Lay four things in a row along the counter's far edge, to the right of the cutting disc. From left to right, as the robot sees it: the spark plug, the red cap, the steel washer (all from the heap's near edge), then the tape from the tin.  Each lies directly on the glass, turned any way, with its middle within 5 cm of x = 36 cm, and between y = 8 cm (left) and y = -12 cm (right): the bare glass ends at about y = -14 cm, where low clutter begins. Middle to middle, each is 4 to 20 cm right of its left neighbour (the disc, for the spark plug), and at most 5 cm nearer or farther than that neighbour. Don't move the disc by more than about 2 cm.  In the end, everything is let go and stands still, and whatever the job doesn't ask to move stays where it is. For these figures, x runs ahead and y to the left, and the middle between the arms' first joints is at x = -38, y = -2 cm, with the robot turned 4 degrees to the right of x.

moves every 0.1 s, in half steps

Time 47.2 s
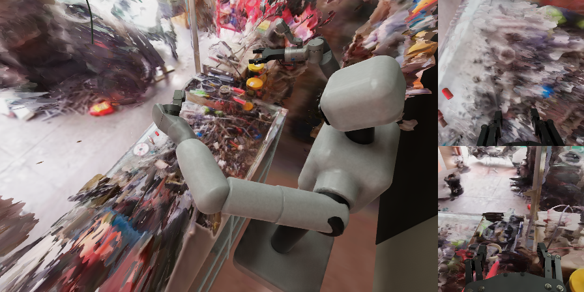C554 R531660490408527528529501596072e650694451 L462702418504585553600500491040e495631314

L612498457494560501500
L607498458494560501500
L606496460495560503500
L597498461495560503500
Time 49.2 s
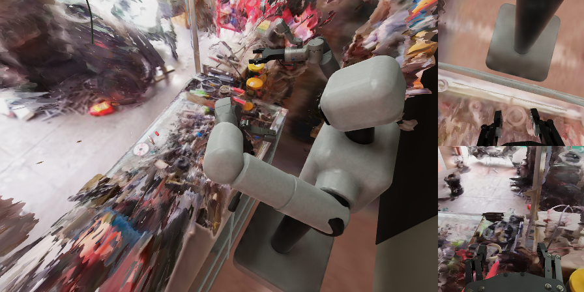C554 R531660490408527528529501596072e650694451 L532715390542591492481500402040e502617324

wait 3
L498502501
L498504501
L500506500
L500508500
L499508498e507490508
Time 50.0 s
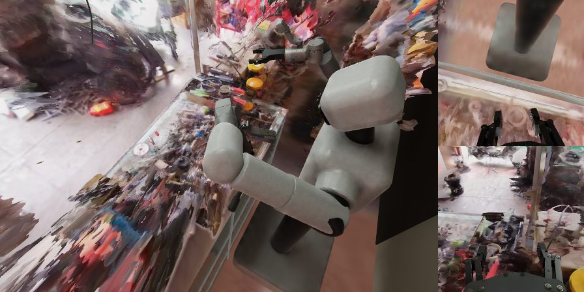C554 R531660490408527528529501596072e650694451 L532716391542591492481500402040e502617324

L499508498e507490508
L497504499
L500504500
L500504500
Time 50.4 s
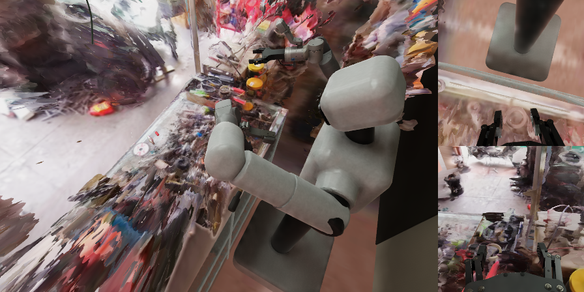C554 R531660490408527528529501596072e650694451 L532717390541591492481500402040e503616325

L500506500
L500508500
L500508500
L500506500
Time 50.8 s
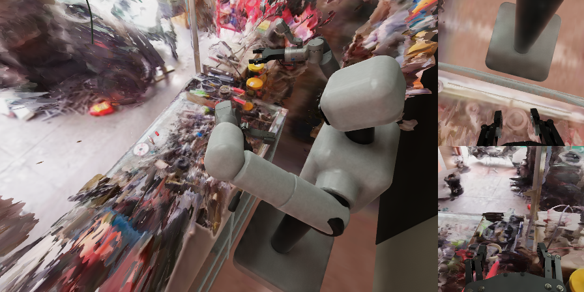C554 R531660490408527528529501596072e650694451 L532718390541591492481500402040e503617326

L498504501
L497504499
L498506501
L500508500
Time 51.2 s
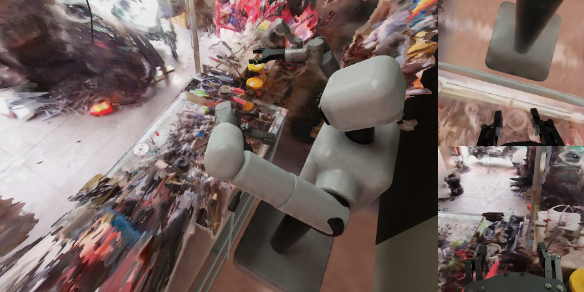C554 R531660490408527528529501596072e650694451 L532719390541591492481500402040e503617326

L500504500
L499504498
L500506500
L500508500
L500500500
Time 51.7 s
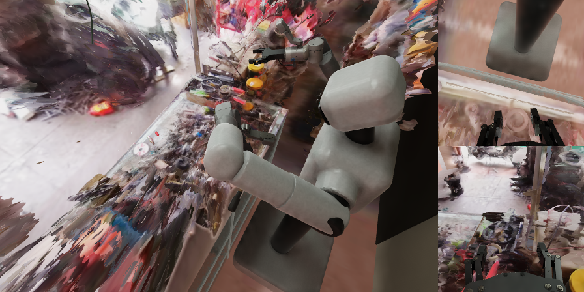C554 R531660490408527528529501596072e650694451 L532720391541591492481501402040e502618326

hold
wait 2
L500502500500500500460
L500502500500500500460
L500500500500500500470
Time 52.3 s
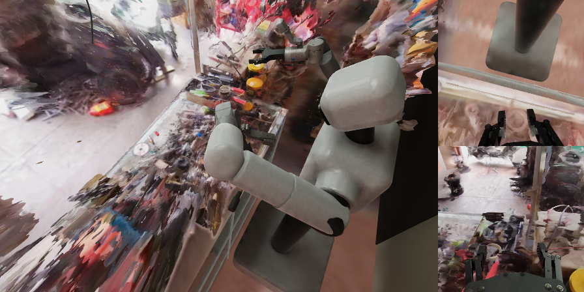C554 R531660490408527528529501596072e650694451 L532720391542591492481501402031e503617326

L500500500500500500470
L500500500500500500470
hold
L498484501
L498466501
L486430508502492499490
L477406513502484499490
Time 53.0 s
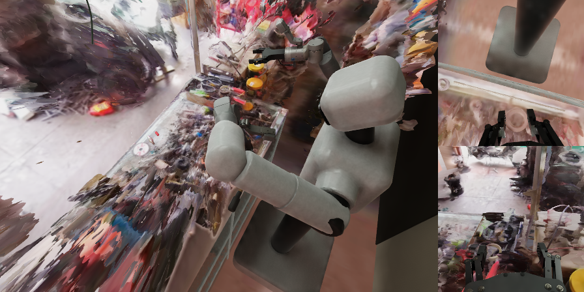C554 R531660490408527528529501596072e650694451 L532711391543590493484500401031e503615324

L450420529502462499490
L429444540502446496490
L417474540502438495490
L417492540502438495490
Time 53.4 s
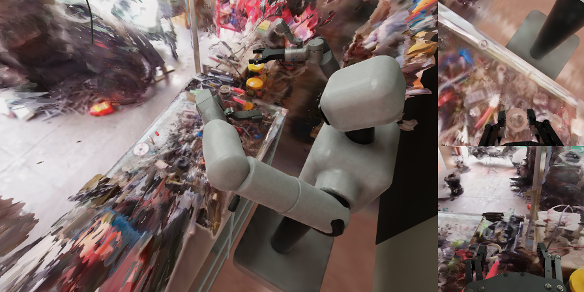C554 R531660490408527528529501596072e650694451 L519701398545588510522500402031e503612318

L419500539502440495490
L419500539502440496490
L421500538502438496490
L420500536504438495490
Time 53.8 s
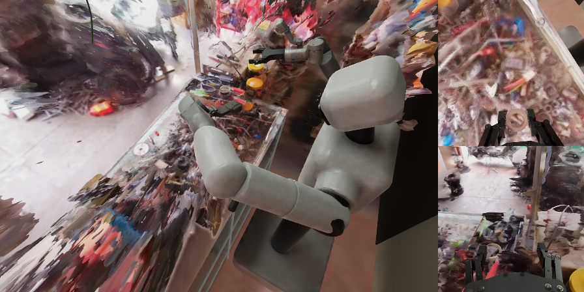C554 R531660490408527528529501596072e650694451 L503701407539587531562501421031e501615315

L416500538504440495490e481532479
L414500539504440495490e478538482
L412498548508440493490
L405498547509440495490
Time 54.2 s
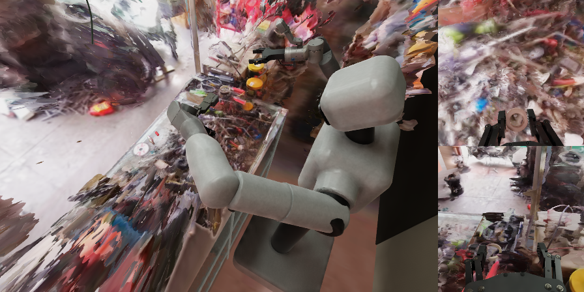C554 R531660490408527528529501596072e650694451 L485701416524584549589500455031e498621313

L395498550508438498490
L395498550508440498490
L394500553511442499490
L394500553509442500490
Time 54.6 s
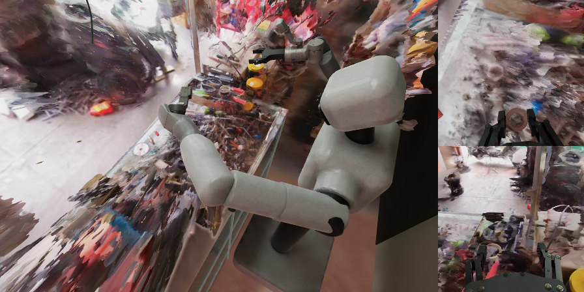C554 R531660490408527528529501596072e650694451 L462701426501580560600501498031e497627318

L394500553509440500490
L395498555510440501490
L394512553508440502490
L397520554508442502490
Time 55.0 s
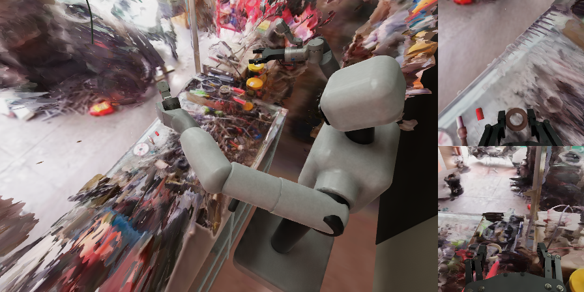C554 R531660490408527528529501596072e650694451 L440702437473576559591501541031e498636330

L422554542507456501490
L445580529505468502490
L470576512503482501490
L490554506502492499490
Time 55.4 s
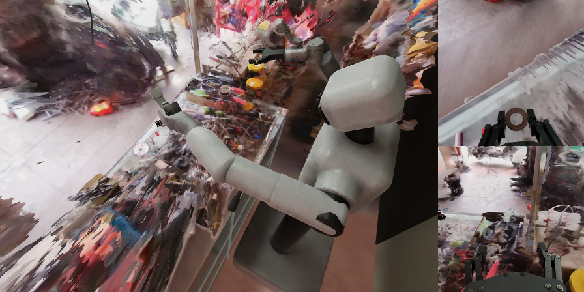C554 R531660490408527528529501596072e650694451 L431715442461574555582500558031e502648343

L493528499
L497516499
L498506501
L498504501
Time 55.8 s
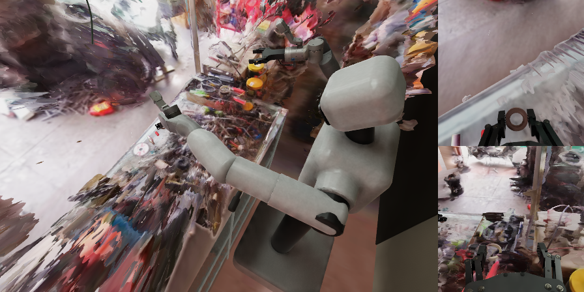C554 R531660490408527528529501596072e650694451 L430718442461574554581500559031e502650344

L498502501500500500514
L498500501500500500513
L498500501500500500511e499510498
Le498510497
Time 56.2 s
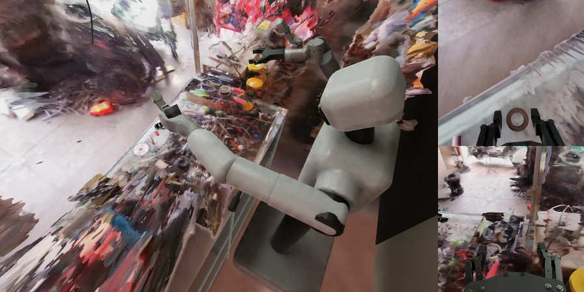C554 R531660490408527528529501596072e650694451 L430718442461574554581500558042e502651344

hold
L498500497
L495500496
hold
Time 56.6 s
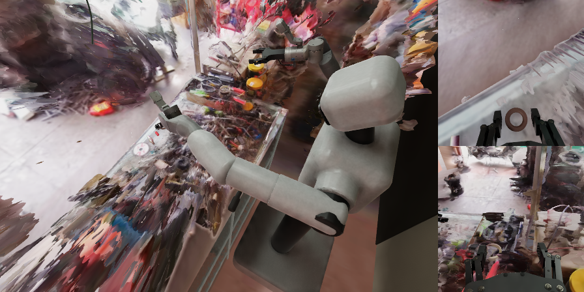C554 R531660490408527528529501596072e649694451 L430718442461574554581500559042e502652344

hold
hold
hold
R492500498499494494500 L502484499
R484500495497488490500 L502470499
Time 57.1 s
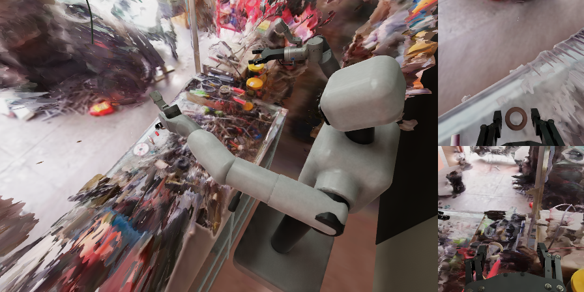C554 R530660489408530525526502596072e650690454 L430717442461575554581500559042e502651343

R467498494496478481500e515402567 L501438497
R456500491494468473500e520350583 L502418495
R452500497499464466500 L509400476
R448500497503462464500 L518398455
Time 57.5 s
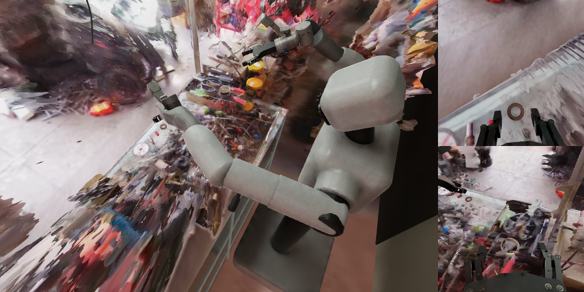C554 R521661485412547501503503600072e650665468 L432702438461575554581500559042e499643335

R450498505508464461500e388434554 L523418427
R437490490505454460500e342460550 L532440411
R421500483509446456500e322440548 L530464407
R411516477514440448500e309410537 L531472416
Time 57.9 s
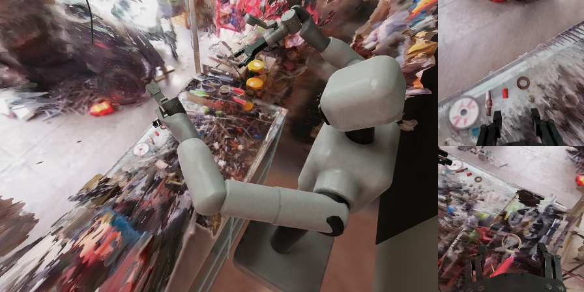C554 R514665485422560485482502598072e635658474 L437692421461575554581500559042e494635314

R427558481516450454500e353426524 L524480441
R448594490516462463500e399450512 L516484459
R475604500511482480500e460488502 L509490483e500506475
R495604503503496494500 L502494495e500508491
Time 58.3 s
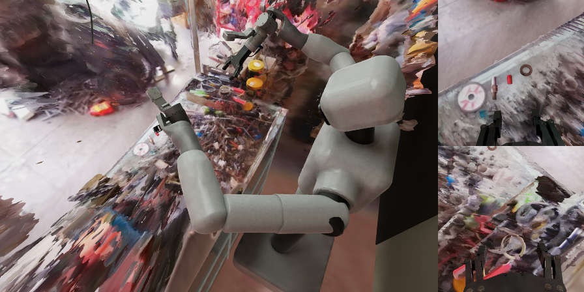C554 R505681483438575475463500593072e619653476 L440689414461574554581500559042e494635304

R502578499
R503558498
R502524499
R502508499
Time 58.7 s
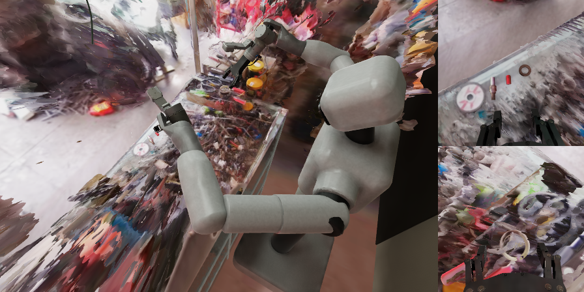C554 R505691483439575475462500593072e621656476 L440689414461574554581500559042e494635304

hold
hold
R496502500502500499490
R491506500502500499490
R488510500500500500493
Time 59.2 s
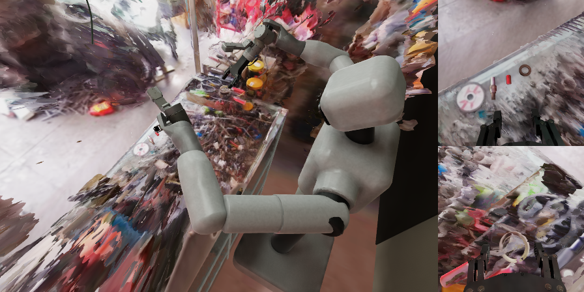C554 R504691483439575475462500593063e620656476 L440689414461574554581500559042e494635304

R494510501
R494512501
R493514499
R493514499
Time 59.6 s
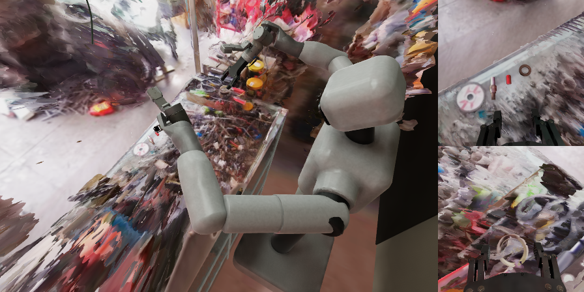C554 R503693483439575476462500593063e619657476 L440689414461574554581500559042e494635304

R495516498
R496516500
R497516499
R497516499
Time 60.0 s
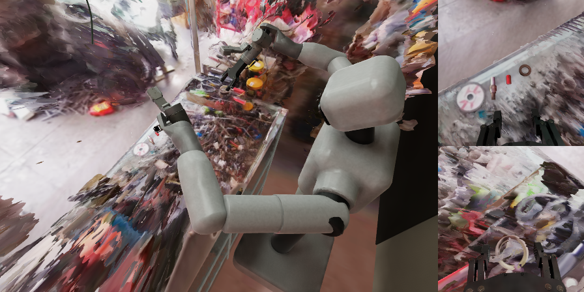C554 R502696483439575476463500593063e618658476 L440689414461574554581500559042e494635304

R499516498
R500514500
R500514500
R500516500
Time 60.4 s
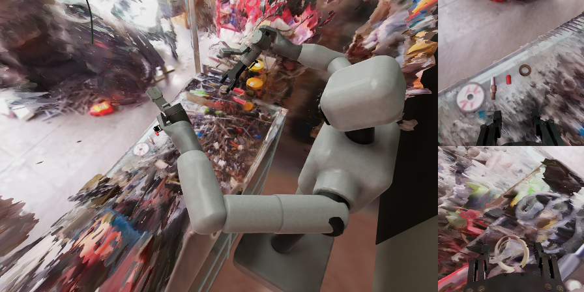C554 R502698483439575476463500593063e618659476 L440689414461574554581500559042e494635304

R500514500
R500514500
R499516498
R499514498
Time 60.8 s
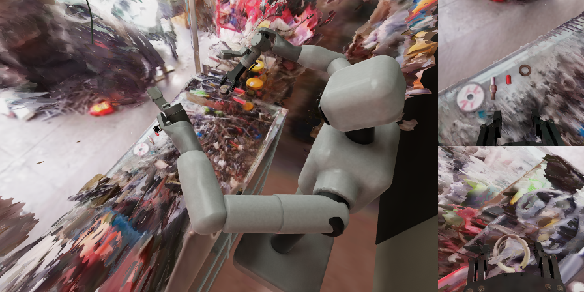C554 R502700483439575476463500593063e618659475 L440689414461574554581500559042e494635304

R499510498
R500508500
R500508500
R500504500
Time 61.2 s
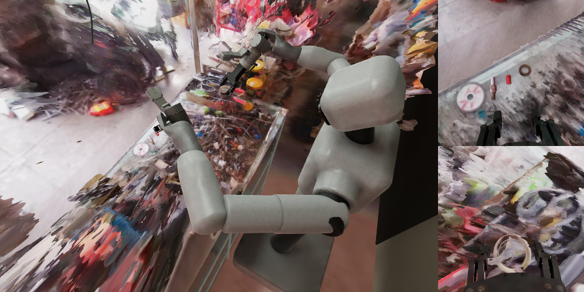C554 R502702483439575475462500593063e618660475 L440689414461574554581500559042e494635304

hold
hold
R500502500500500500460
R500502500500500500460
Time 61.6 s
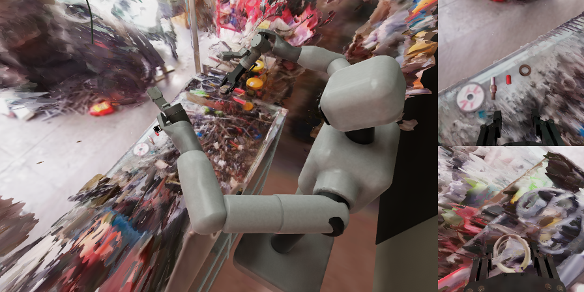C554 R502702483439575475462500593051e618660475 L440689414461574554581500559042e494635304

R500502500500500500460
R500502500500500500460
R500502500500500500460
R500502500499500498460
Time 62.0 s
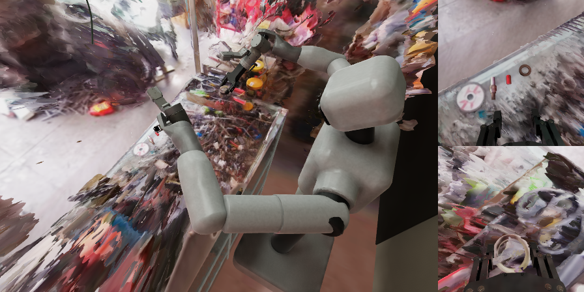C554 R502702483439575475462500593050e618660475 L440689414461574554581500559042e494635304

R500486500
R500468500
R485438495501504502490
R471420489501506502490
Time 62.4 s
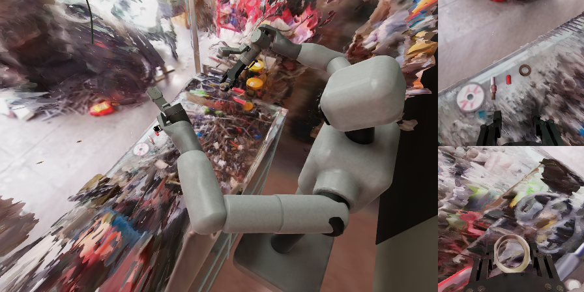C554 R501695482439576476465501594050e615658475 L440689414461574554581500559042e494635304

R430436466502512503490
R398464454501520502490
R385488439498520501490
R384490442499522503490
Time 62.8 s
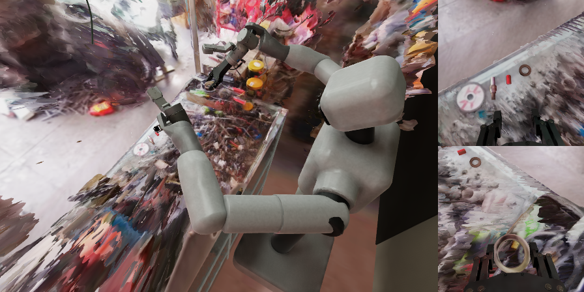C554 R481689475436576487479499598050e599659472 L440689414461574554581500559042e494635304

R386494441498524501490
R385496439498522501490
R386494445500522500490
R388496449502522499490
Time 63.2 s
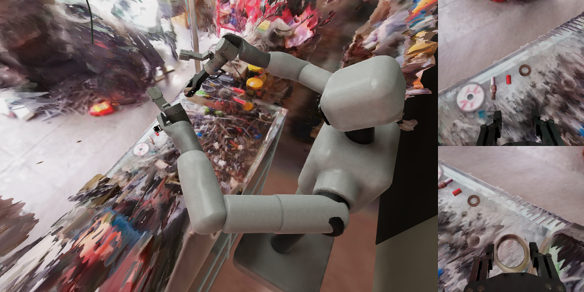C554 R458689464435576498497500600050e578659461 L440689414461574554581500559042e494635304

R390504448500522500490
R389512441498522501490
R412552454498518501490
R435584463498514501490e449494426
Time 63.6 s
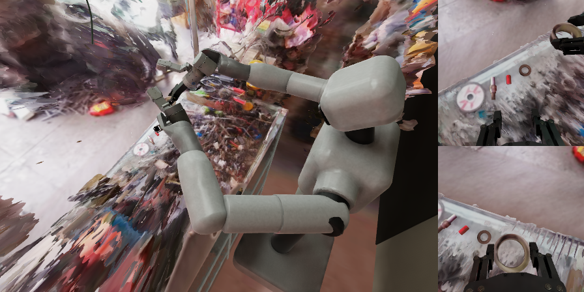C554 R438696454434575506511501599050e561658444 L440689414461574554581500559042e494635304

R471608489499510498490e476512458
R491606500502504496490
R499580503
R502558499
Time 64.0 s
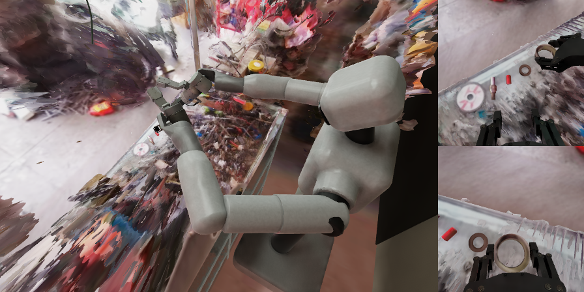C554 R435714453435575509514501599050e558661438 L440689414461574554581500559042e494635304

R499524498
R501510497
R499498498
hold
R498496501
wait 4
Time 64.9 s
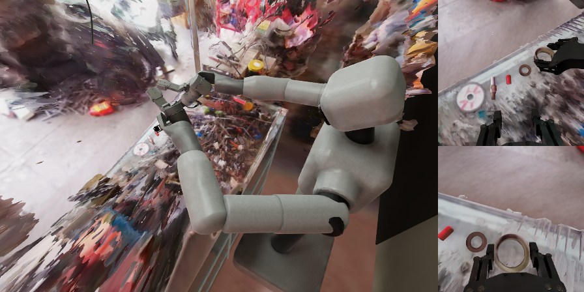C554 R435716453435576509514501599050e558662437 L440689414461574554581500559042e494635304

hold
R499500498
R500502500
R500506500
R500510500
R502512499
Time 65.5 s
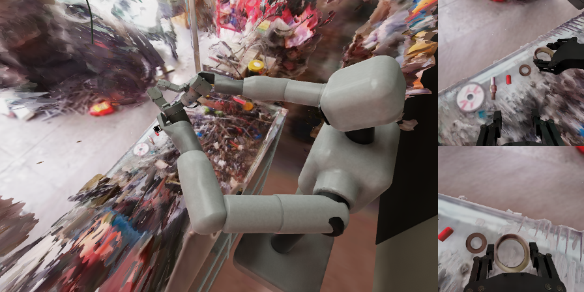C554 R435717453435575509514501599050e558662437 L440689414461574554581500559042e494635304

R502512499
R500512500
R500512500
R502512499
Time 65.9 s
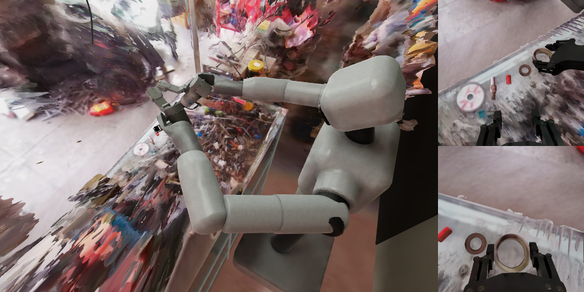C554 R435718453434575509514501599050e557662436 L440689414461574554581500559042e494635304

R504514500
R500500500
R500500500500500500490
hold
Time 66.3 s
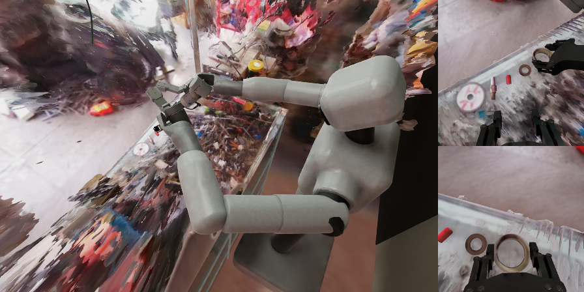C554 R434718453434575509514500599050e557662436 L440689414461574554581500559042e494635304

hold
R501502502500500500514
R501502502500500500510
R501502502500500500508
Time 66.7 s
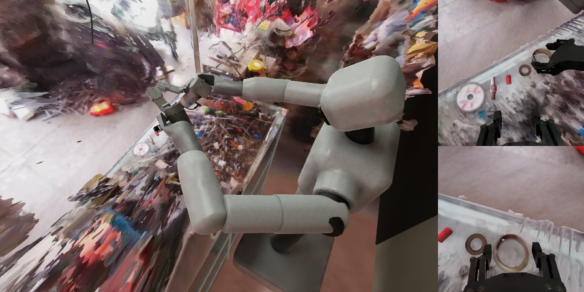C554 R434718453434575509514500599059e557662436 L440689414461574554581500559042e494635304

hold
hold
hold
hold
R502484499
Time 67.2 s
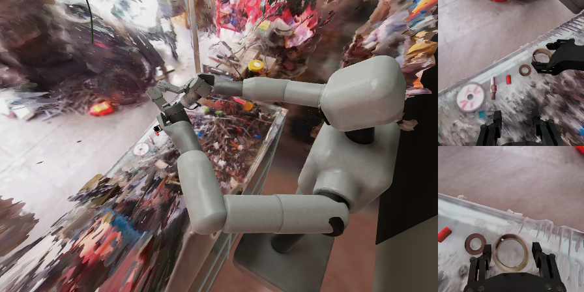C554 R435718453434575509514500599059e558662436 L440689414461574554581500559042e494635304

R502466499
R505432497
R507404496
R531392494
